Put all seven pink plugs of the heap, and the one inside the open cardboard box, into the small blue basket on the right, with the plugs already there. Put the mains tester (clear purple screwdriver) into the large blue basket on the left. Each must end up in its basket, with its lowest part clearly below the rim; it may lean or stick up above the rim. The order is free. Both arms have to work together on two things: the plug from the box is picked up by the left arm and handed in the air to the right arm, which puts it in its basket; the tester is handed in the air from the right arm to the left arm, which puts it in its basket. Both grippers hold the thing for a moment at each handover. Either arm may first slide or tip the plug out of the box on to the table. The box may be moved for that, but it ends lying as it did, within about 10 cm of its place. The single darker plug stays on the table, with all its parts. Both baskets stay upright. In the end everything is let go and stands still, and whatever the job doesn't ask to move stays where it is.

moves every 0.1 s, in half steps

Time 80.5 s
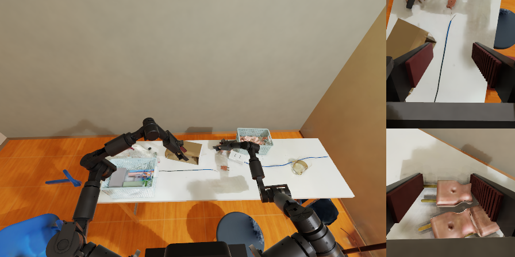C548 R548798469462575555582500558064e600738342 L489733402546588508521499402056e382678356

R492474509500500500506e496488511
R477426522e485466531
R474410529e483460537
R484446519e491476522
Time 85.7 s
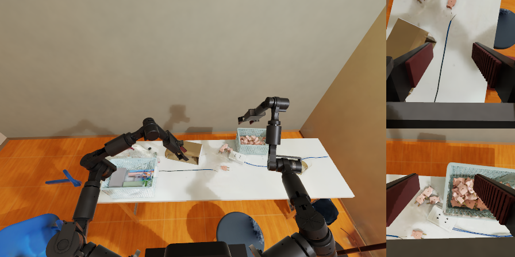C548 R590726467495589545600503506074e604698366 L489733402546588508521499402056e382678356

R498478497e491486504
R500494500
hold
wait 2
R494514499499502498500e493508498
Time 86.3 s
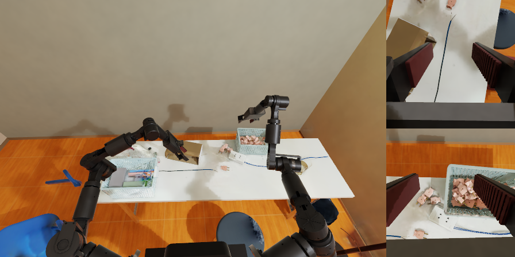C548 R589725467496589545600502505074e602697366 L489733402546588508521499402056e382678356

R483548500498512497500e477526492
R464592499496522495500e456552480
R447630489498526491500e436574468
R432652478500530490500e424590451
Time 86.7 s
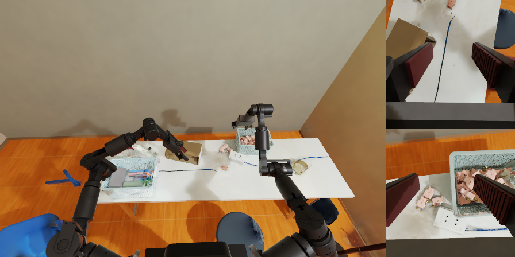C548 R582745466507590544599499486074e593707361 L489733402546588508521499402056e382678356

R418660466503530490500e416592437
R410654455507528492500e414590427
R404638447511526494500e417582417
R405614446512520496500e424568417
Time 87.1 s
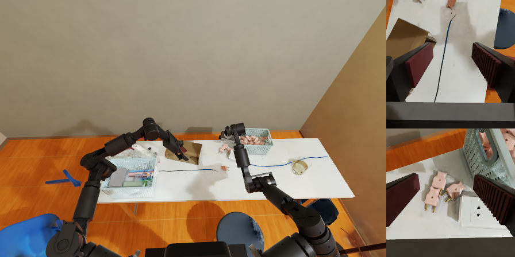C548 R565773458521586547593497464074e577724348 L489733402546588508521499402056e382678356

R412586448512514499500e436552423
R428560456511510502500e452538436
R454534472507504500500e472524459
R480514487e490510483
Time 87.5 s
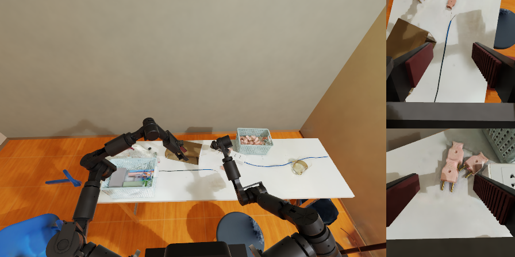C548 R553784450524583551591499458074e568731337 L489733402546588508521499402056e382678356

R495502496
R500500500
hold
hold
R500500500501500502479
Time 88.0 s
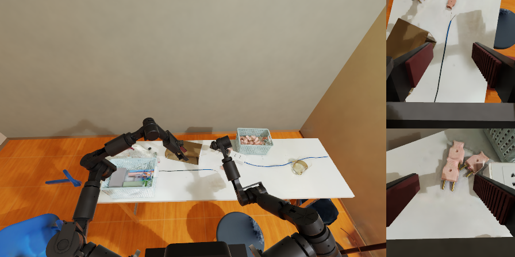C548 R553784450524583551591499458071e568731336 L489733402546588508521499402056e382678356

R500500500501500502479
R500500500500500500485
Re509498508
Re510498507
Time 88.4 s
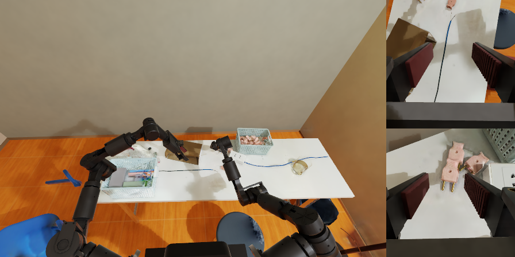C548 R553784451524582551591500458051e569732336 L489733402546588508521499402056e382678356

hold
hold
hold
R504508505500504500500e499494506
R510526517500508500500e496486511
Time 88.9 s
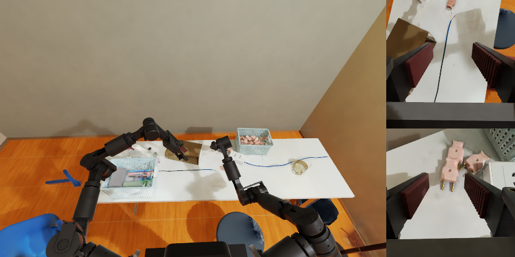C548 R553786451525583551590500457051e569731337 L489733402546588508521499402056e382678356

R516544528500512500500e491476519
R517554530500512500500e489470523
R512552523499510498500e490472520
R507536512497506500500e492478516
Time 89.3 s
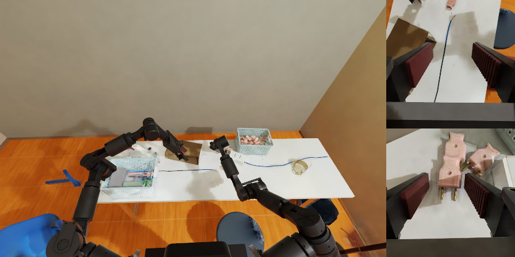C548 R556796456529583548586499450051e567726340 L489733402546588508521499402056e382678356

R504514505e498490507
hold
hold
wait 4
R500500500500500500495
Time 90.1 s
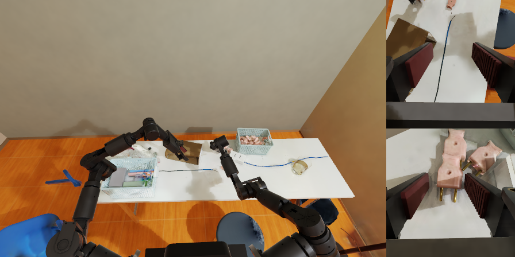C548 R556797456529583548586499449051e567725341 L489733402546588508521499402056e382678356

R500500500500502500495
R500500500500502500495
R500500500500500500492
R500500500500500500492
